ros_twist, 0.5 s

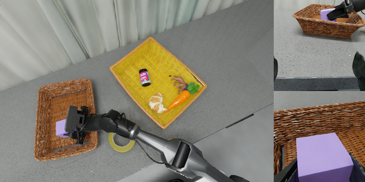R 488 184 62, 38 77 -51, 90 -44 1, 54. L 181 275 69, 99 -8 -13, -8 -100 2, 98. Camera 225 4 760, 37 -18 -91, -43 -90 0

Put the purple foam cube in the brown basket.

right_twist: {linear: {x: 0.004, y: 0.001, z: 0.019}, angular: {x: 0.03, y: -0.04, z: -0.01}}
right_gripper: {position: 0.051}
left_twist: {linear: {x: 0.000, y: 0.000, z: 0.000}, angular: {x: 0.00, y: 0.00, z: 0.00}}
left_gripper: {position: 0.098}
